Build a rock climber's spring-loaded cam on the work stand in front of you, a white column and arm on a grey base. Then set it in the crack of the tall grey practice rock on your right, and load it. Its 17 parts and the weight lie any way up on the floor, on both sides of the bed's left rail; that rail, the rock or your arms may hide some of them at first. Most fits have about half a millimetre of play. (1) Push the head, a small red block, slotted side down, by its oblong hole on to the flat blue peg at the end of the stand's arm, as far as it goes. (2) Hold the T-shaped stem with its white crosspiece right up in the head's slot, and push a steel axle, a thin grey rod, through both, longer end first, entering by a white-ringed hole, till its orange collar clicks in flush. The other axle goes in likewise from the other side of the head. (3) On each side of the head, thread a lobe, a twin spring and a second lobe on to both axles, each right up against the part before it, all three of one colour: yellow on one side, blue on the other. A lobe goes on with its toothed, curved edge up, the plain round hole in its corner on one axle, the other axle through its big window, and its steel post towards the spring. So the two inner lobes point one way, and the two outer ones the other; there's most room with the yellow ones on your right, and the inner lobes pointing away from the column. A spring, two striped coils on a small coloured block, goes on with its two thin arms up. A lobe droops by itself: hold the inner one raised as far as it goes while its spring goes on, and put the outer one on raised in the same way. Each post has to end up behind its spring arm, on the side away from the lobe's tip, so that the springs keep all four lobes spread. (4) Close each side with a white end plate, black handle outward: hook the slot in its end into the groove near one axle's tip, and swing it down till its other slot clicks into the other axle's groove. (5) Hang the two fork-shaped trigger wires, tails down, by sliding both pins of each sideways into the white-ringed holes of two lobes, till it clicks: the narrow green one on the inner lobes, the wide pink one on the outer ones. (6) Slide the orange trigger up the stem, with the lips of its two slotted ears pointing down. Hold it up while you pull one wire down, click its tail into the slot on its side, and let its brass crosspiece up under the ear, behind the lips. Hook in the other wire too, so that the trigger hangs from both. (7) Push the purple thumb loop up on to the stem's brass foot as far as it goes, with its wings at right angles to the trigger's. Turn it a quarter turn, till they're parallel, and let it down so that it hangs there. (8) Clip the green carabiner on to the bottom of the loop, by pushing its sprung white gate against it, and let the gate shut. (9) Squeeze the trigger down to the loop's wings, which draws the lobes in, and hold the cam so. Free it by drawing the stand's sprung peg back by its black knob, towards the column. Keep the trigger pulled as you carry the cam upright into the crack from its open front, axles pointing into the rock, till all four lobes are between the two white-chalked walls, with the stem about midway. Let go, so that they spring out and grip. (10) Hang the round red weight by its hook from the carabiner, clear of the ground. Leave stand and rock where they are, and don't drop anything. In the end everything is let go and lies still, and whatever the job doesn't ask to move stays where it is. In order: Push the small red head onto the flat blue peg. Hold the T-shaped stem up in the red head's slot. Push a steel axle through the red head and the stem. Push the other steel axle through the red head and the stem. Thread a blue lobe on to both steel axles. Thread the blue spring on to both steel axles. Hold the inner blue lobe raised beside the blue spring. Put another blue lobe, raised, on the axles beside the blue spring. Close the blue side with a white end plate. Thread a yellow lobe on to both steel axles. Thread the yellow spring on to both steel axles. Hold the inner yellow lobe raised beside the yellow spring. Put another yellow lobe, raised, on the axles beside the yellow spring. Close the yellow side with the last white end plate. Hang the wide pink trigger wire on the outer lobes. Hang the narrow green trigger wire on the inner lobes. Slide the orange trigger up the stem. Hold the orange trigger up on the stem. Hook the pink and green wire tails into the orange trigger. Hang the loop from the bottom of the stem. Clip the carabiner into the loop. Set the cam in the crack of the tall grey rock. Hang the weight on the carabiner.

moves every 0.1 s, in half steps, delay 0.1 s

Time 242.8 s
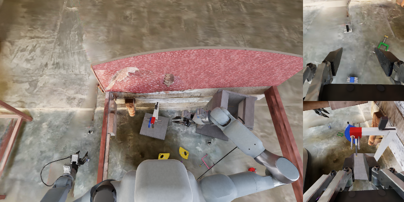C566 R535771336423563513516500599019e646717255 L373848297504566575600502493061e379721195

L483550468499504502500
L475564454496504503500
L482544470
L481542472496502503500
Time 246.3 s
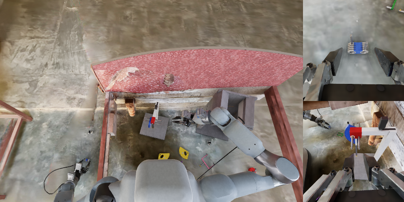C566 R535771336423563513516500599019e646717255 L368885284509570571599503485061e389753200

L502512508
L502510505
L501506503
hold
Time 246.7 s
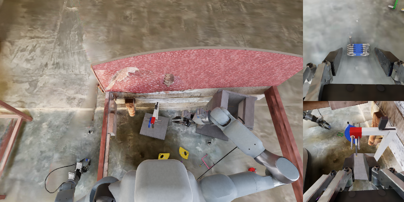C566 R535771336423563513516500599019e646717255 L368887286509570571599503485061e390755201

hold
hold
L499502497498500499460
L501500498500500500460
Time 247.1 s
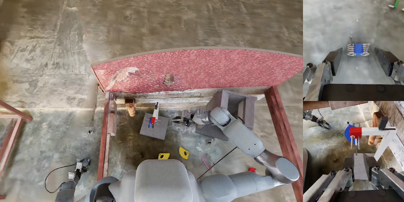C566 R535771336423563513516500599019e646717255 L368887286509570571599503485061e390755201

L500500500500500500460
L499498502500500500462
L500498500500500500461
L499498502500500500461
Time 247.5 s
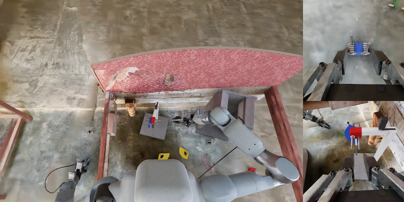C566 R535771336423563513516500599019e646717255 L369887286509570571599502485040e390755201

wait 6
L499484497
L499470493
L498462492
L500462491
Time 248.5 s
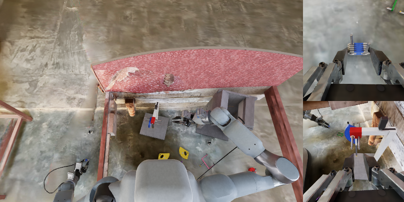C566 R535771336423563513516500599019e646717255 L368884285509570571599502485040e389752200

L503458495
L505456496500502500490
L514440503500506500490
L521426507500510500490
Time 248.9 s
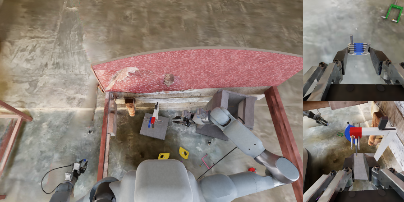C566 R535771336423563513516500599019e646717255 L368875284510570570599503484040e384741197

L536408517501514498490
L543400521501516498490
L548394521501518498490e478402499
L548392521501518498490e491410491
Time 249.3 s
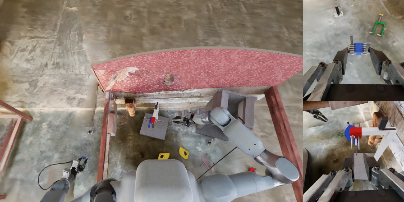C566 R535771336423563513516500599019e646717255 L374857287516570569597502475040e378724198

L545392522500518500490
L545390527502518501490
L545390527503518499490
L542390523503516499490
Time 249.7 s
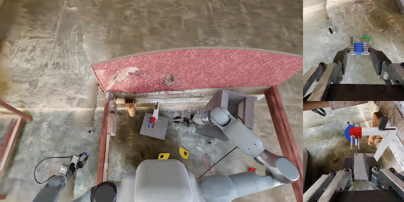C566 R535771336423563513516500599019e646717255 L383836291525570567593502463040e379709194

L541390529502518501490e540490435
L544390528502518501490e544506433
L541384538506516501490
L544386536504518500490
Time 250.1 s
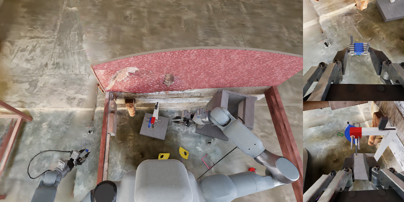C566 R535771336423563513516500599019e646717255 L391815295533570563588501452040e385705183

L547392530502520501490e522514473
L546394529504520502490e518530476
L546390537506520501490
L549394536504522502490
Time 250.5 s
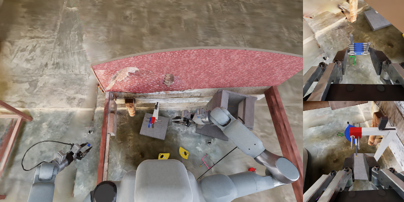C566 R535771336423563513516500599019e646717255 L401795301542570558581501441040e389707179

L553398536504522502490e486520517
L556400535504524502490e480526523
L561404538504526502490
L565408540504528502490
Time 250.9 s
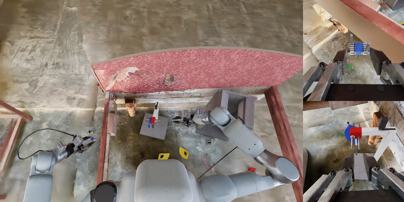C566 R535771336423563513516500599019e646717255 L410778306549570552572501430040e387709182

L573418542504530502490
L576424544504530502490
L572446539502528501490
L562464536502526501490
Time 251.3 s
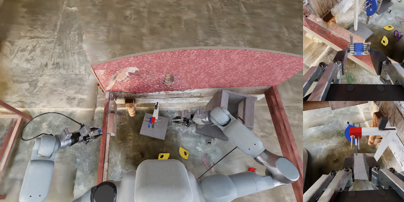C566 R535771336423563513516500599019e646717255 L426760315560570540554502416040e377710198

L557476533500524500490
L561486535500524500490
L562498536502524501490
L563504534500524500490
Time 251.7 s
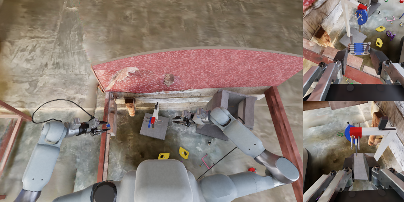C566 R535771336423563513516500599019e646717255 L439756322566570529538503407040e371709215

L560516533500524500490
L558526532500524500490
L556532531500522500490
L531520519500514500490
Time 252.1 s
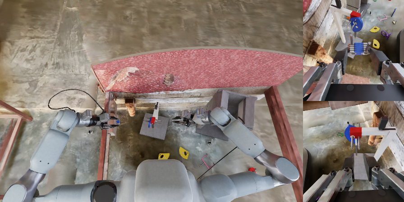C566 R535771336423563513516500599019e646717255 L452759328570570517521503402040e368709233

L528526520500512500490
L538538525500516500490
L552548526499522502490
L527532517499512502490
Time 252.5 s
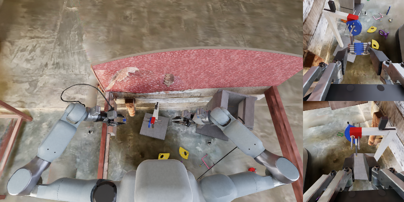C566 R535771336423563513516500599019e646717255 L461765332571570508509503400040e369709247

L526532519500510500490
L534544525500514500490
L546556525497518501490e523494583
L524536518499510502490e515488552
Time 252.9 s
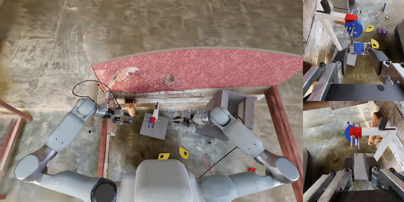C566 R535771336423563513516500599019e646717255 L467771336572570502500503400040e371709258

L520536518499510502490
L531544523500514500490
L540554522500516500490
L523538517500510500490
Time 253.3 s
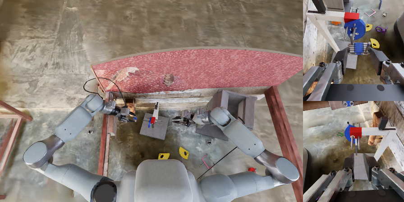C566 R535771336423563513516500599019e646717255 L475780340571570493488503401040e376709272

L515532515500508500490e521492541
L515532515500508500490e522490539
L516530513499508502490
L511522513501506503490
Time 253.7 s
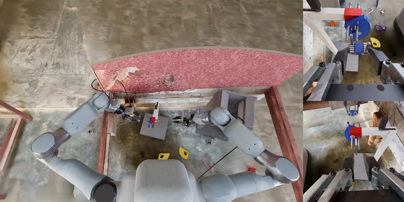C566 R535771336423563513516500599019e646717255 L480787342571570489482503402040e381709280

L509518509
L508516507500504500490
L506516506
L505514507500504500490e513490518
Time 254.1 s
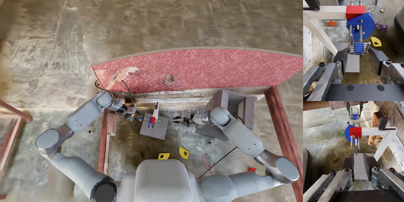C566 R535771336423563513516500599019e646717255 L482790344570570486478503402040e384709285

L505514507e513486518
L505512507502504501490
L502508505
L500504504
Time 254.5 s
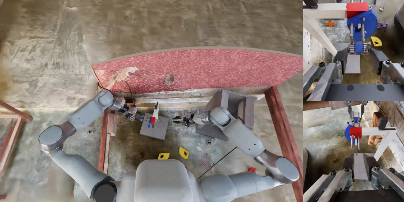C566 R535771336423563513516500599019e646717255 L484792345570570485476503403040e386708288

L496502503
hold
hold
L503504499498500499490
L508504498
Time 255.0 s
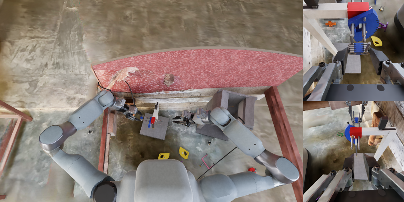C566 R535771336423563513516500599019e646717255 L484793345570570485476503403040e386708288

L511504497
L512502495498500499490
L515502494
L511500497e505488507
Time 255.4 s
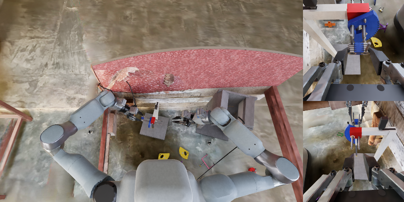C566 R535771336423563513516500599019e646717255 L486793345570570484476502403040e387708289

L511500497e505486507
L511500497
L514500496
L514500496
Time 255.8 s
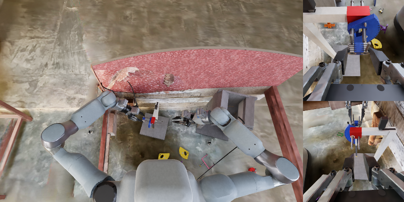C566 R535771336423563513516500599019e646717255 L488794344570570484476502403040e388707290

L514498496
L516498495
L513498498
L513498498
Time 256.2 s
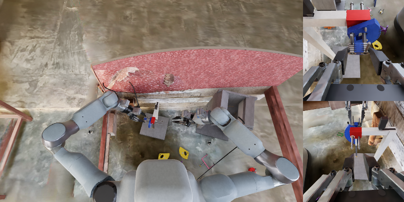C566 R535771336423563513516500599019e646717255 L490794343570570484476502403040e388707291

L513500498
L514498496
L508498498
L504498500
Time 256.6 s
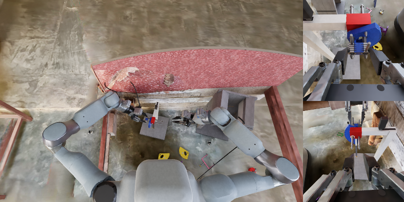C566 R535771336423563513516500599019e646717255 L492794343570570484475502403040e389707292

L503500499e503490504
hold
hold
hold
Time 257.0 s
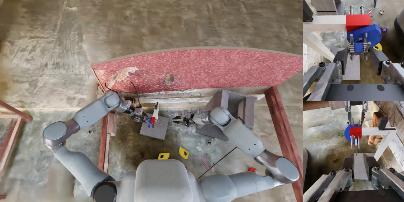C566 R535771336423563513516500599019e646717255 L493794343570570484476502403040e389706292

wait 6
R488500498507488490508
R476502494516476484508
R465496493521472482506
R467496493522472480500
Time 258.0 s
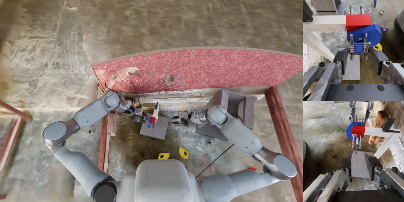C566 R533772335428568510505491599025e645718260 L493794343570570484476502403040e389706292

R466498491519472478500
R466500491519472478500
R466502491519474478500
R466502491517474477500
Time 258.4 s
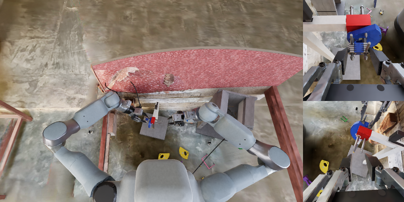C566 R527772334438578507484478596026e641719270 L493794343570570484476502403040e389706292

R467504489518472476500
R469504490518472476500
R468508487520474477500
R468510487520474477500
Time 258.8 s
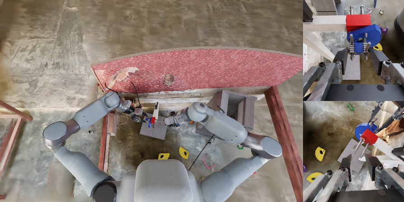C566 R521773333451587508462471588026e635717282 L493794343570570484476502403040e389706292

R470512484519472478500
R470512488520472479500
R471514486522472480500
R470514484522472480500e459462550
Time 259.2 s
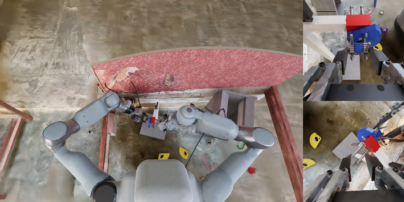C566 R515776331463592514442466574026e628714293 L493794343570570484476502403040e389706292

R472514485520474479500e455458549
R473514490523474478500
R472514489523474478500
R473516487521472477500
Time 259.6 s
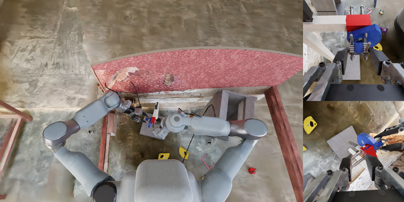C566 R509778329473594523425465556026e618707302 L493794343570570484476502403040e389706292

R472514489520472477500
R471512491519474474500e416442550
R471508495516478475500e412436545
R478506502514482478500
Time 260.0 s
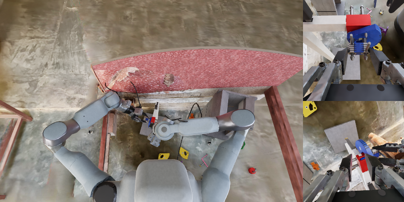C566 R504781327482593531413470539026e606700311 L493794343570570484476502403040e389706292

R484504505511486483500
R490504501506492489500
R492502502505492491500e459460508
R489502503504490489500e453452506
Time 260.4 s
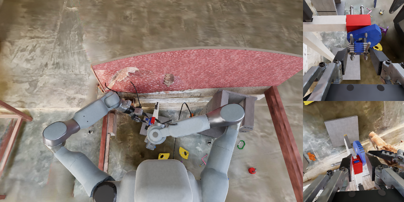C566 R500782326490593536406479527026e592692317 L493794343570570484476502403040e389706292

R488500505508490486500
R488502505508490486500
R490504501507492488500
R495502502503496495500e472478501
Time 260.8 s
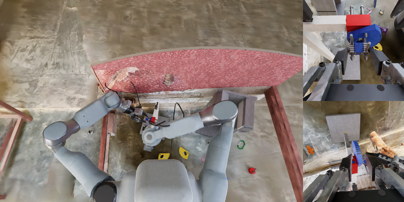C566 R497782326495592540403487520026e584685318 L493794343570570484476502403040e389706292

Re489484499
R503498504
hold
hold
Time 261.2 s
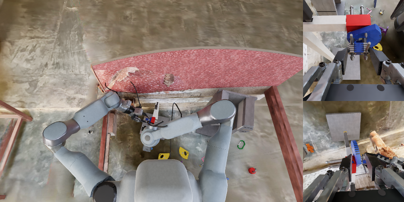C566 R497782327496591540402488518026e581683318 L493794343570570484476502403040e389706292

R501516507499500497500
R500528512
R500526512499500497500
R500522509
R497518510
